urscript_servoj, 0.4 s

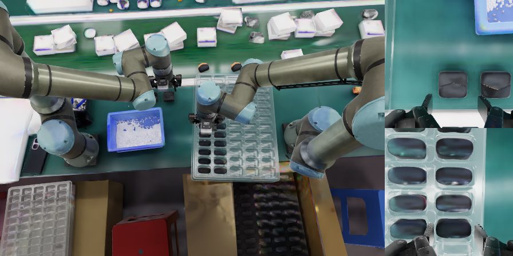R joints 153 -86 131 -136 -91 68, 71 -63 51, 0 1 -100, 9 100 1, 59. L joints 16 -82 125 -134 -90 -73, 253 97 55, 0 1 -100, 0 100 1, 67. Camera -270 -2 1022, 32 0 -95, -6 -100 -1
servoj([2.6653, -1.4933, 2.2825, -2.3676, -1.5813, 1.1907]) # right
rq_move(82) # right
servoj([0.2852, -1.4292, 2.1807, -2.3333, -1.5744, -1.2687]) # left
rq_move(59) # left

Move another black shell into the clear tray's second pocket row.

servoj([2.6663, -1.4858, 2.2829, -2.3697, -1.5836, 1.1916]) # right
rq_move(198) # right
rq_move(61) # left
